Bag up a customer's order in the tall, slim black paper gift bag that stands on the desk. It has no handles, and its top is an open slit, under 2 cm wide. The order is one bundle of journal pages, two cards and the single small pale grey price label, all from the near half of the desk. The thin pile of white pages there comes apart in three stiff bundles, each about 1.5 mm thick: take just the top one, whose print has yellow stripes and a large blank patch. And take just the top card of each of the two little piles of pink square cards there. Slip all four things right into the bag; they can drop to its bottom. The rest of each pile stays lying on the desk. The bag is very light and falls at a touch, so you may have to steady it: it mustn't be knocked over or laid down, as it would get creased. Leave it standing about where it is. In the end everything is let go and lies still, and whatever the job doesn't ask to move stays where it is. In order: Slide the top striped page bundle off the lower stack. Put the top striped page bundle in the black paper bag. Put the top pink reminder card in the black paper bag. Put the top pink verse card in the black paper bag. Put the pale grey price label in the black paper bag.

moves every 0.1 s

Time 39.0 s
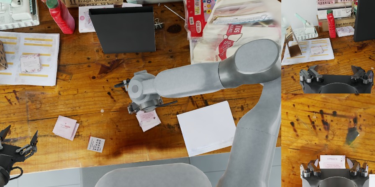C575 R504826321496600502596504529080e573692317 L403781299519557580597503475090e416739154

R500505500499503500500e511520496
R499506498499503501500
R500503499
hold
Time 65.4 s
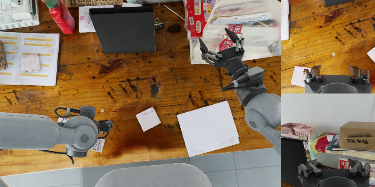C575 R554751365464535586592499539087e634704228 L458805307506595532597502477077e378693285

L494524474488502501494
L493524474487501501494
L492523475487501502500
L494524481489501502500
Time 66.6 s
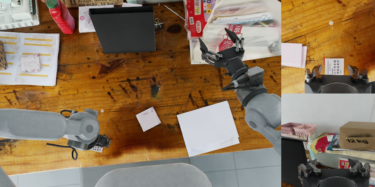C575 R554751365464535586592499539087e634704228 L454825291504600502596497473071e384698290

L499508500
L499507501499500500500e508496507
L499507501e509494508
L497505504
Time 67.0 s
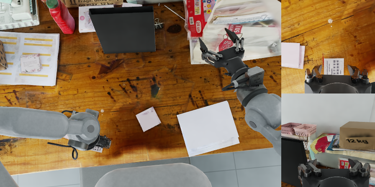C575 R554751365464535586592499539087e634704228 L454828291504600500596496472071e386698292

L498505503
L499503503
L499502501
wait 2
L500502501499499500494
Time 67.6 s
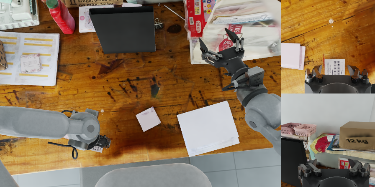C575 R554751365464535586592499539087e634704228 L454829291504600500596496473070e386698293

L500504501499499500494
L500503501500500501493
L500502500e506496505
L500502500e506494505
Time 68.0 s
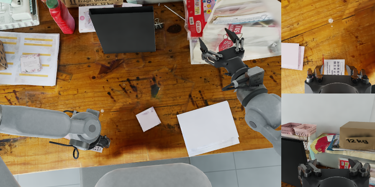C575 R554751365464535586592499539087e634704228 L454830291503600500596497472063e388698294

L499502501
L499502501
L499502501
L499502501
L499502501e503496502
L499502501e503496502
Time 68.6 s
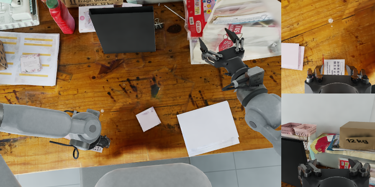C575 R554751365464535586592499539087e634704228 L454830291503600500596497472063e389697295

L499502501
L499502501
L499502501
L499502501
L499502501
L499502501
L499501501
L499501501
L499502501
L499502501
L499501501
L499501501
L499502501
L499502501
L499501501
L499501501500499501495
L499502501500499502495
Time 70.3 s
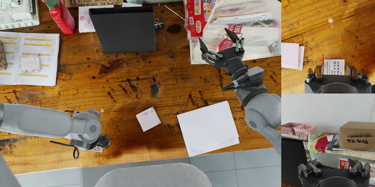C575 R554751365464535586592499539087e634704228 L455830291503600500596498473061e390697295

L499502501
L498502502
L497502502
L497502502
L497502502
L497502502
L498502502
L498502502
L497502502500499500489
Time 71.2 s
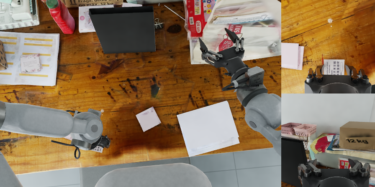C575 R554751365464535586592499539087e634704228 L455830291502600500596498473058e390697296

L497502502500499500489
L496502502500499501492
L497500501500500501494
L497499501500500500494
L498500501500500500494
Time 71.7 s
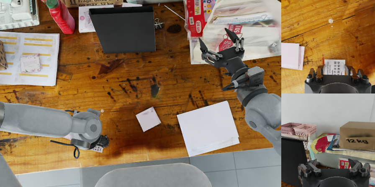C575 R554751365464535586592499539087e634704228 L455830291502600500596498473054e390696295

L498500501500500500504
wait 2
L499487500502499500500
L499474501503499500500
L505462511509499499500
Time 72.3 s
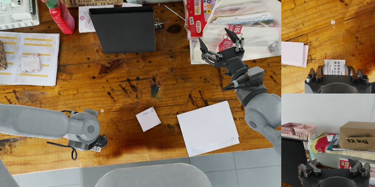C575 R554751365464535586592499539087e634704228 L453823292502600504597499474054e387692293

L509456524515499498500
L511455531516499498500
L511457536517498498500
L512458540518498497500
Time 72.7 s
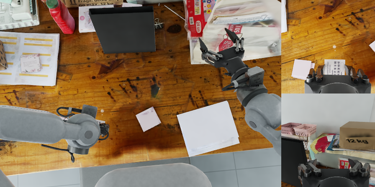C575 R554751365464535586592499539087e634704228 L456808304503597525597503477054e385684291

L512459538517498497500
L512459539517498498500
L512459539517499498500e500491498
L512458540517499498500e500492498
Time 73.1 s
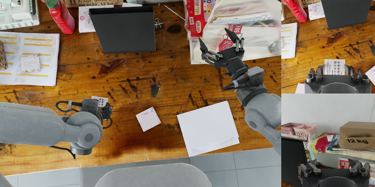C575 R554751365464535586592499539087e634704228 L461789323505586552598506481054e385678290

L511458540517498498500
L511459540517498498500
L511460538516498498500
L510460539516498498500
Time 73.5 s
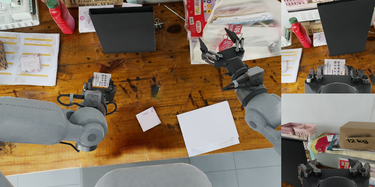C575 R554751365464535586592499539087e634704228 L465772339505571571599507486054e388674291

L510459542517498498500
L509459542517498498500
L510459541516498498500e517482506
L509462541516497498500e520482508
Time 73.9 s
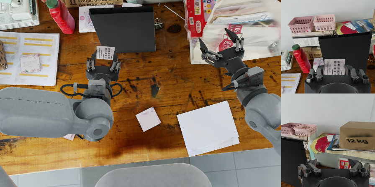C575 R554751365464535586592499539087e634704228 L469756356505551586599507490054e393669293

L507463541517498499500
L504473537516498499500
L502479533514497498500
L501489523509498499500
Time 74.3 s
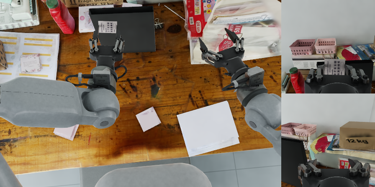C575 R554751365464535586592499539087e634704228 L471744370503531595600507494054e400668297

L500494523510498499500
L500497525511498499500
L499501522509498500500
L498500514505499500500e498518504
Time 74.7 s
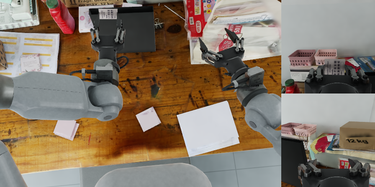C575 R554751365464535586592499539087e634704228 L472742378502518598600506497054e404671300

L498501511504499499500e493522503
L498501512505498498500
L499502511505499499500
L500501509504499500500e496520502
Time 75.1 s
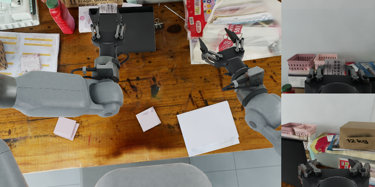C575 R554751365464535586592499539087e634704228 L472742383501510599600506498054e403677301

L498502507503499500500e492523500
L498502506502499499500
L499501506502499499500
L500500506503499499500e495518500
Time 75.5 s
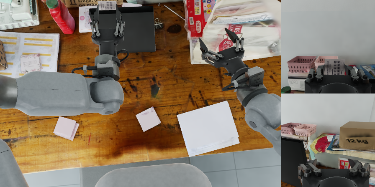C575 R554751365464535586592499539087e634704228 L471742385500507600600505499054e402683302

L500500506e493522499
L497503504501499499500
L500499503
hold
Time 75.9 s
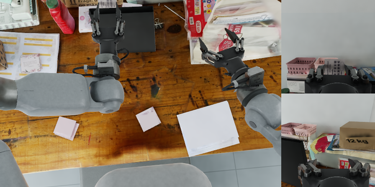C575 R554751365464535586592499539087e634704228 L471742386500504600600505500054e400688301

hold
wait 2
L501503500
L501505500
L501509499
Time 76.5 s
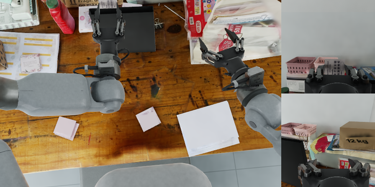C575 R554751365464535586592499539087e634704228 L471744386500504600600504500054e400690301

L500512499e494523497
L499511499e492525496
L497510500
L500506501
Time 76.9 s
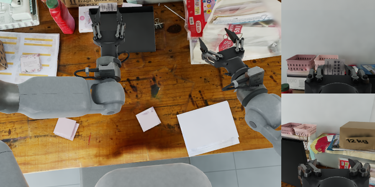C575 R554751365464535586592499539087e634704228 L471748386500505600600504500054e398696301

L500506500
L501506500e498511498
L500505500e497512497
L499506500
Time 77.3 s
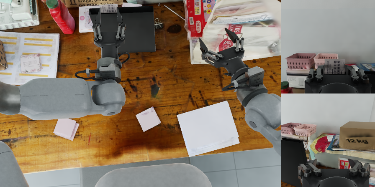C575 R554751365464535586592499539087e634704228 L471750386500505600600504500054e398700300

L500505500
L500504500
L500501500500500500514
L500500500500500500513
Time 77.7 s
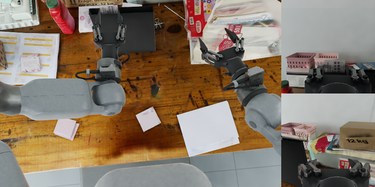C575 R554751365464535586592499539087e634704228 L471751386500505600600504500061e398700300

L500500500500500500510
hold
hold
hold
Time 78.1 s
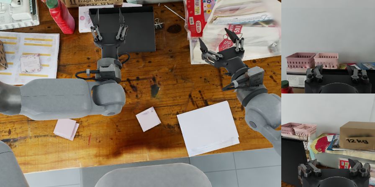C575 R554751365464535586592499539087e634704228 L471751386500505600600504500067e398700300

hold
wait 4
L500495488495500500506
L500489476490500500506
L498482470489501499510
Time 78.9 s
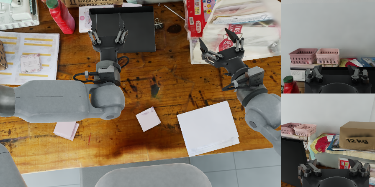C575 R554751365464535586592499539087e634704228 L470749380499515599600505500073e395697298

L495484467489501499507
L491488468490501499510
L492489471492501499507
L492491476494501499505
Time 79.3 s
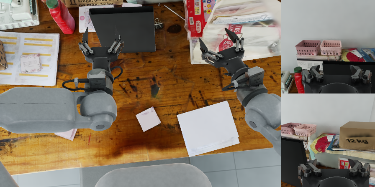C575 R554751365464535586592499539087e634704228 L466746368499529596600504500083e387690293

L497494487497501500500
L497495490497501500506
L496496488496500500506
L496494489497500500500e496484495
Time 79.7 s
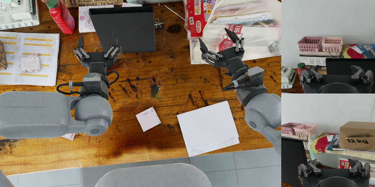C575 R554751365464535586592499539087e634704228 L464745363499534594600503499088e384688290

L497495491e498483496
L497495493499501500500
L498499493498501500500
L498498494498500500500
